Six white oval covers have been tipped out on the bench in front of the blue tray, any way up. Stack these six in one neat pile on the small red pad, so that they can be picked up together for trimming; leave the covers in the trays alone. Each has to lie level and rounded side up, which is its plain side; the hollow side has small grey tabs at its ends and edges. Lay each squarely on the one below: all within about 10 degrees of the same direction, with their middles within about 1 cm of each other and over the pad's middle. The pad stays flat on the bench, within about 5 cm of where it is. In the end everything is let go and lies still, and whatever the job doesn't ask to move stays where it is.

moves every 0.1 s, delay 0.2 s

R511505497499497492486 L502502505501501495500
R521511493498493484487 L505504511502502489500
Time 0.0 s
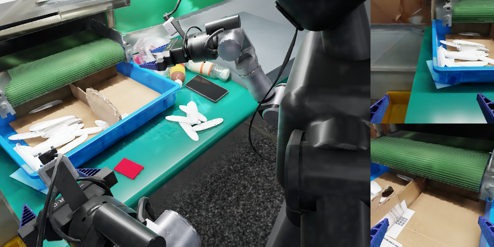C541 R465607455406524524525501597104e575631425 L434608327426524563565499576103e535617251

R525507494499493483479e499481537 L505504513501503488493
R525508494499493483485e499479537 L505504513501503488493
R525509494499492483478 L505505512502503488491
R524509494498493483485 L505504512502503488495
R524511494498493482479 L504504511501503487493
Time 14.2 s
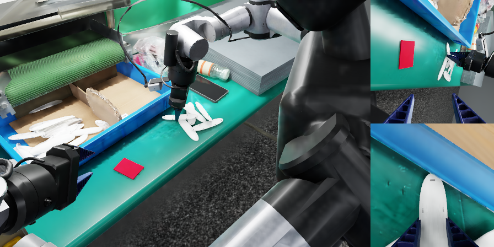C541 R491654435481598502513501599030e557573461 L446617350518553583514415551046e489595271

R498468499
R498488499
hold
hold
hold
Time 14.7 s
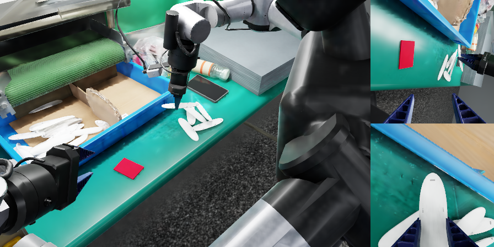C541 R491642434481598502513501599030e558567462 L446617350518553583514415551046e489595271

R496486492495501501490 L506500507502500499500
R491474484489503503490 L511499515505500498500
R488470485488503505490 L514500517506500498500
R488473484485503506490 L516499520507499498500
R487474482483504507490 L519499523509498498500
R486477481482505507490 L521499525509499498500
R486479479481504507490 L521499524509499498500
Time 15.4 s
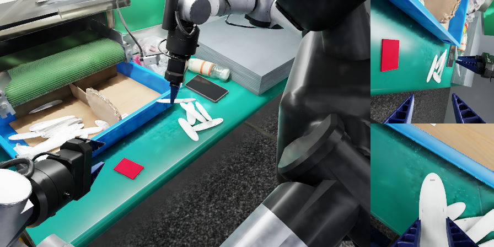C541 R487630426475595482516523596030e560566463 L452616358518544588511410543046e493601271

R486483479481504506490 L521498525509499498500
R485485478482505506490 L521499524509499497500
R485487477482505506490 L519498524509499497500
R486488477481504507490e507523501 L518499522509499497500
R488491480481504507490e509526501 L517500520509499498500
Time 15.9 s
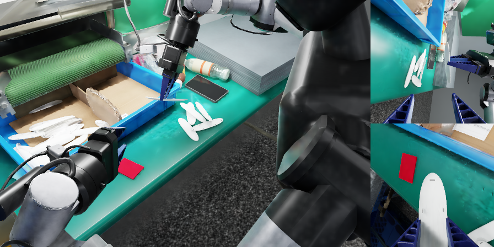C541 R480621414462580454519555581030e565570465 L462615371517528594507404527046e500612272

R489492482481504506490 L516501518509498498500
R491493484481504506490 L514500516509498497500
R491494486481504506490 L513500514509499497500
R495498493489503503490 L508500508505500498500
R496498495489503503490 L506501507505499498500
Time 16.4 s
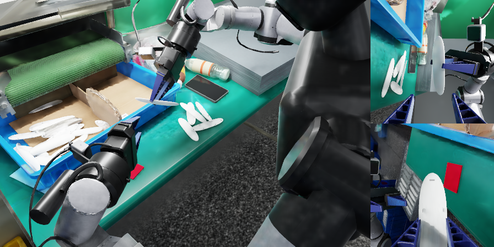C541 R475616404451558435516579559030e569581465 L469614380515513598503401513046e507621276

R494495493486503505490 L506499508507499498500
R496499495489503503490 L506500506505499498500
R496497497490503503490 L504500505505499498500
R496496496488503504490 L505500505506499499500
R496499496487503504490 L504501505506499498500
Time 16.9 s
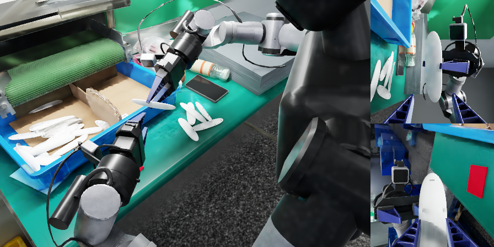C541 R472614400444537426512592538030e573592463 L472614384514501599499400501046e513626280

R496498497486504505490 L504501505506499497500
R496497497485504505490 L504500505507499497500
R497499499488503503490 L503501504506499498500
R497500501495502501490 L501501502
R498500502
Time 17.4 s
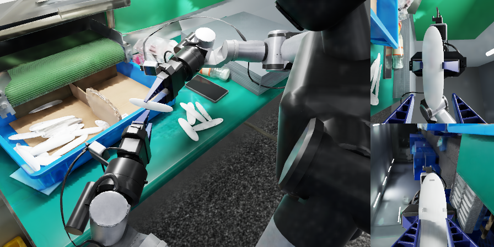C541 R471613397438514423505599514030e577603459 L475613387513490599497401490046e517630284

hold
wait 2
L501499507
L502498514500499499500
L503498511
L503498509
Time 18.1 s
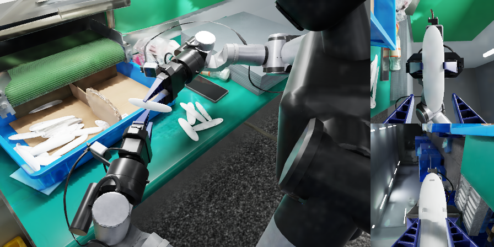C541 R470613397437512423504599512030e577605458 L475614389511488599496401488046e518631285

L502498511
L502498510
L502498508
L501499507
L502499508
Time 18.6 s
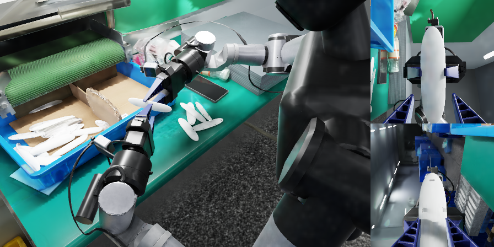C541 R470613397437512423504599512030e577605458 L476613393511488599495401488046e518631288

L501499508
L502499508
L501499506
L501500503500500499473
L500500501500500499473
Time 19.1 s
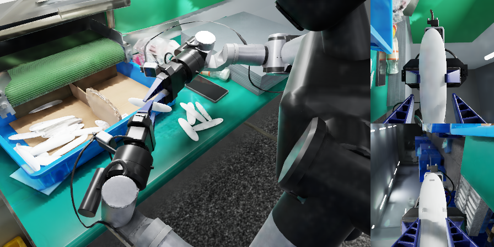C541 R470613397437512423504599512030e577605458 L476612397511488599495401488046e517631290

L501501501500500500484e497498496
L501500501500500500490e497498496
L501500500500501500490
L501500500500501500490
hold
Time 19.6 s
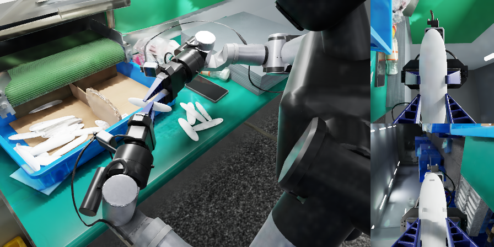C541 R470613397437512423504599512030e577605458 L476612397511488599495401488029e517631289

hold
hold
hold
L500500500500500500514
L500500500500500500510
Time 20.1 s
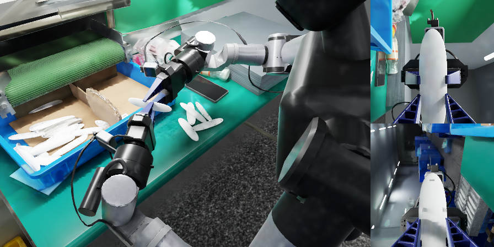C541 R470613397437512423504599512030e577605458 L476612397511488599495401488029e517631289

L500500500500500500506
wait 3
L500500501
L500500502
L500500502500500500479
L500500502500500500479
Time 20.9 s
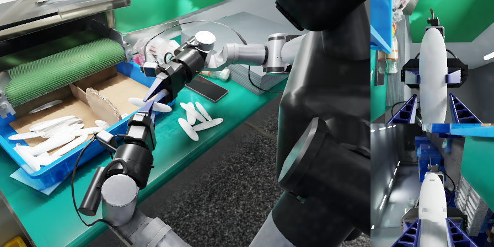C541 R470613397437512423504599512030e577605458 L476612397512488599494401488039e517631289

L500500501500499500489
L500500501500499500490
L501500501500500500490
L501500501500500500490
hold
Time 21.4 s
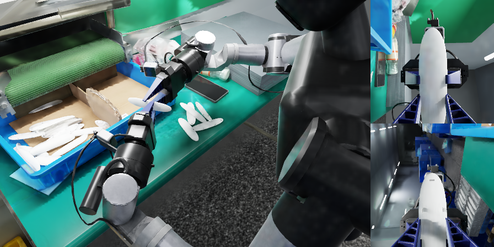C541 R470612397437512423504599512030e577605458 L476612398511488599495401488029e517631289

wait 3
R501500499500500500515
R501500499500500500515
R500500499500500500511
hold
hold
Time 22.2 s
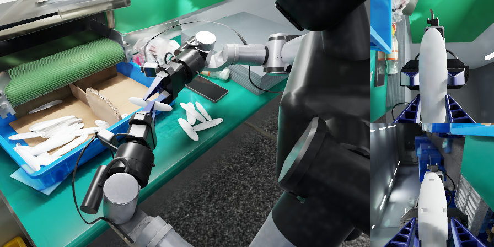C541 R470613397437512423504599512042e578605458 L477612398511488599495401488029e517631289

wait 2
R509498511501501498500 L495507492495500501490
R517497522503502496500 L492514485490500503490
R523502524506504493500 L490518485485500505490
R525507520507505490500 L490519488483500506490
R526511517508505489500 L491519490483500507490
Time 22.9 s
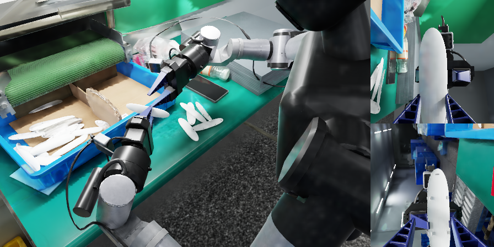C541 R474612403435517426509598515043e582601461 L474616394511498599497400499029e514628285

R527512516508505490500 L492519490483500506490
R527514515508506490500 L492519490483501506490
R527514516508506489500 L492519490483501506490
R527514516508505489500e522471504 L491520489483500506490
R527514516508505489500e520471502 L491520489483501506490
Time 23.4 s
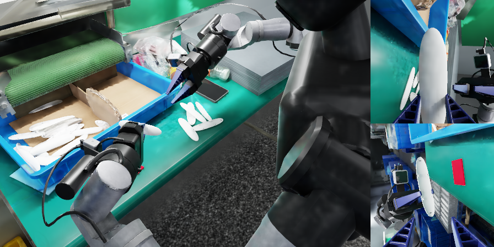C541 R487618413433540437531592526043e597585468 L469627388509530595507405530029e505620277

R527513516508505490500 L491519490483501506490
R526513516508505490500 L491518490483500506490
R526514516508506489500 L493517491482500506490
R526514516508506489500 L494516492482501506490
R526514515508505489500 L494514493483501506490
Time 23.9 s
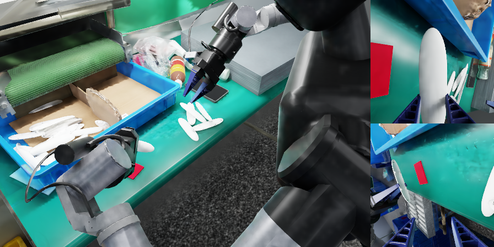C541 R501625422437561451551579533043e606568469 L464637383504559581516420558029e497610276

R526514515508505489500 L495513494483500506490
R523513513508506489500 L496512495483500506490
R521513512508506488500 L498512497483501506490
R517510509508505489500 L498511498482501505490
R513509507507504490500 L500510499483501505490
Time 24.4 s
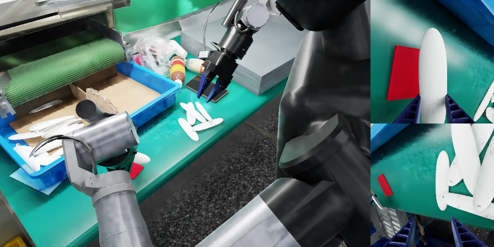C541 R513632431447579468570562536043e608552466 L461645379496581558523444580029e489603282

R507505502504502494500 L499505500490500504490
R505505502504503494500 L500505500490500503490
R507508503506504492500 L499507498487500504490
R504506500505502494500 L501504501490501503490
R502505499504502495500 L500504499490500503490
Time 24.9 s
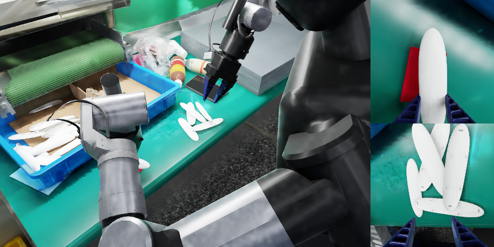C541 R518637434458589482581546536043e607555467 L460649378489592537526467591029e484598293

R501506500504503493500 L499505499488499504490
R501506499505503493500 L500504500488500504490
R499505500506504493500 L499504499487500504490
R500506499506504491500 L499505498485500505490e495480529
R499504499504503493500 L500503499489500503490e495479521
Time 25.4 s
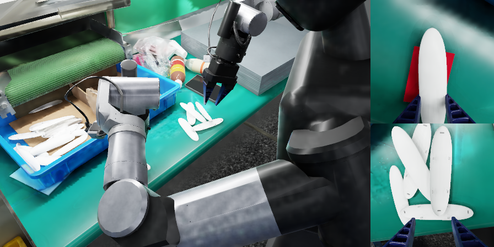C541 R520640435468594491588534534043e600564470 L460651378484597520527485595029e482595303

R499501500502501498500 L498500500495500502490
hold
hold
hold
hold
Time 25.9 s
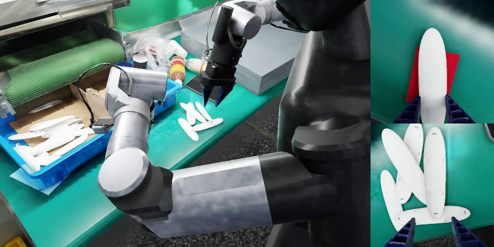C541 R520642435475597498592524532043e593570470 L460653378480598506527500596029e481589311

R499510501498500504500 L498502500
R497518503496500508500 L497504500
R499522504495500508500 L497505500
R498521503496500507500 L497505500e497492498
R498518502498501504500 L499505500e497490498
R497515501 L497502498
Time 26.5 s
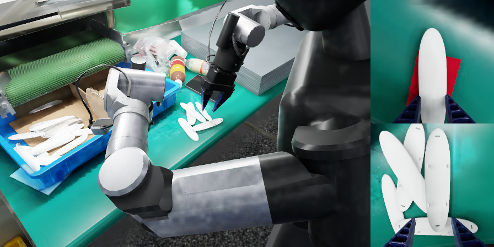C541 R518648435465593493588535531043e599570470 L459654378479598506527500596029e481589311

R497511499 L499503499
R498508500 L499503499
R499504501500500499475 L500502499500501500516
R499502501500500499475 L500502499500501500516
R499501500500500500485 L501501500500500500512
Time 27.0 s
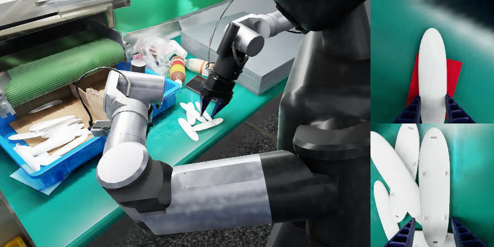C541 R516654435463592492588538530038e600573470 L459655378479598506527500596031e480587311

R500500500500500500490
R501500500500500500490
R501500500500500500490
hold
L501491500
L501482500
L498484501e496483499
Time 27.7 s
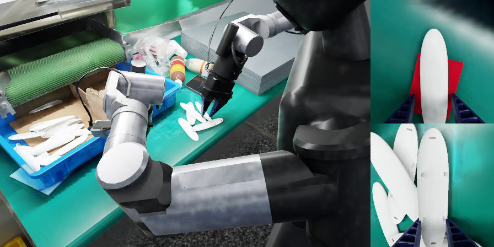C541 R516654436463593492588538530029e600574470 L459655378479598505528501596044e480586311

L497485501e496482498
L497485499
L497484500
L497486500
L497488500
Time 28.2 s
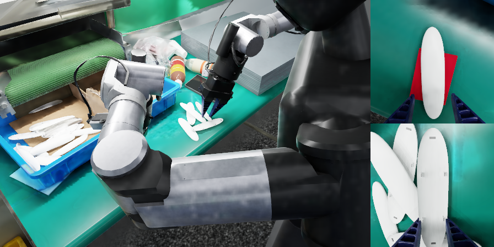C541 R517654436463593492588538530029e600574470 L459649378480598505528501596044e479581311

L498489500e498486499
L498490500e498484499
L497490500
L498491500
L498493500
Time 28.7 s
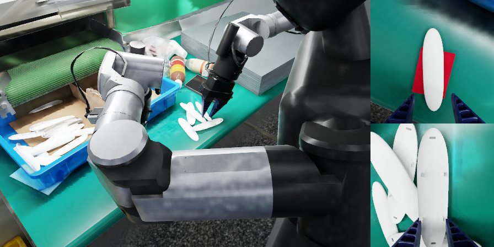C541 R517654436463593492588538530029e600574470 L459644378480598506528500596044e478576311

L498495500
L498497500
L498497500
L498497500e499494499
L498497500
L498499500
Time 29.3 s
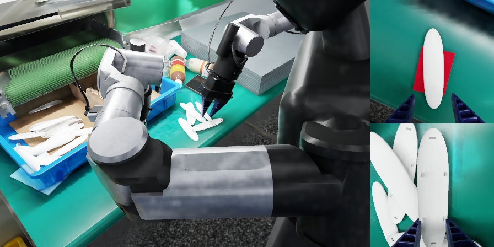C541 R517654436463593492588538530029e600574470 L459643378480598505528500596044e478575311

hold
hold
hold
R500493500
R500485500
R499468500
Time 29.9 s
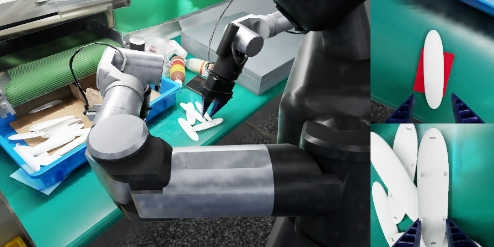C541 R517654436463593492588538530029e600573470 L459642378479598506528500596044e478574311

R499456500
R497471502
R498491501
R501500500
hold
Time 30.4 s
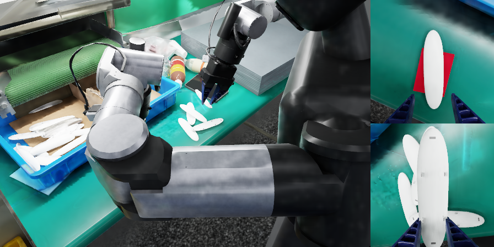C541 R516640436463592492588538530029e601565470 L459642378479598506528500596044e478574310

hold
R494491493496496503490 L503495502508501497500
R487481485493492507490 L505491504516501495500
R482476486492492509490 L505490504518500494500
R483476485492492509490 L508490505518501494500
R482478485492493509490 L507489504518501494500
R482480484492493509490 L507490504518501494500
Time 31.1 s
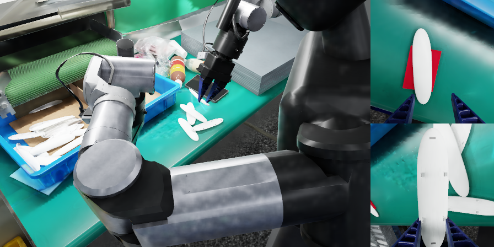C541 R511633429456587478580549536029e602564469 L460639379486595526527478594044e477575298

R480482481492492509490 L506490504518501494500
R479484480492492509490 L507490503518501494500
R478485479492492509490 L506490503518500494500
R477487479492492509490 L506490503518500494500
R477489478492492508490e481533497 L506490503518500494500
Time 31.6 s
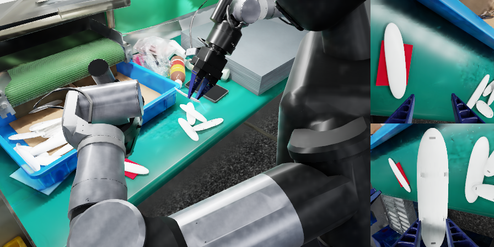C541 R502623419448575459564566539029e599571470 L463633382496582556524446581044e481580281

R478491478491492508490 L506490503518500494500
R478491479491492509490 L505490503518500494500e516524481
R479492480492492508490 L505490503518500494500e517527484
R481493482492492508490 L505489503519500494500
R483494483492492509490 L504489502518500494500
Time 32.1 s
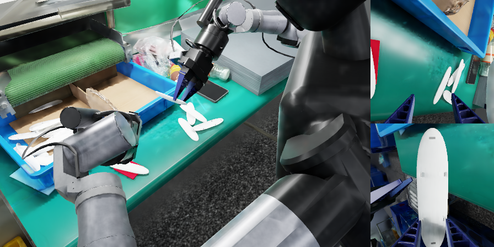C541 R491618407445558440546581536029e589586468 L467627384505559580518420558044e488589269

R486496486492492508490 L504490503518499493500
R487495488491491508490 L504490503518499493500
R488495491491492508490 L504490502518500494500
R489497492492493507490 L503490502518500494500
R493498496495496504490 L501495501511499496500
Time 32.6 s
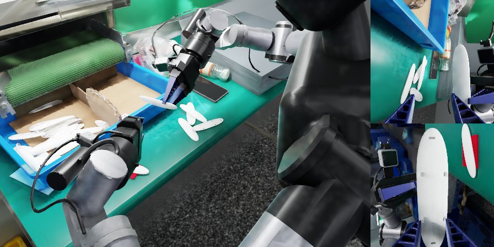C541 R484615399448542425528591531029e581597463 L470621386510532594510405531044e496602266

R494498497495496504490 L501496501509499496500
R495498496495495506490 L502491502511500497500
R495499496495495505490 L503494501511500496500
R495498497495495505490 L502494501511500496500
R495498498495495505490 L502494501511500496500
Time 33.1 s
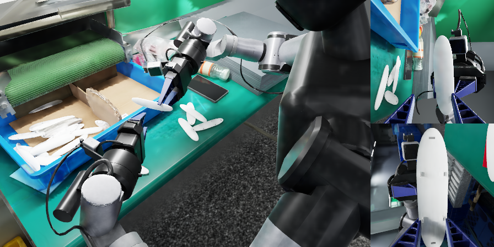C541 R481614395453527416514596523029e574604457 L471616388512506599502400506044e504615270

R496499498495495504490 L502494501511500496500
R497499498496497503490 L501496500508500497500
R497499500 L500499499503500499500
hold
hold
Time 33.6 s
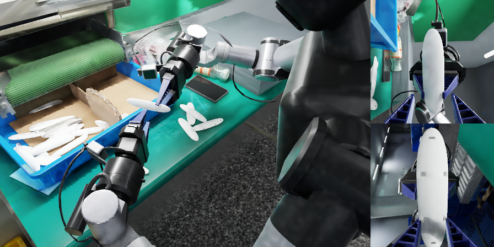C541 R479613394458517411505598517029e569607453 L473614388512489599496401489044e509622275

hold
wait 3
L501499507
L501498514
L502498512
L502499510
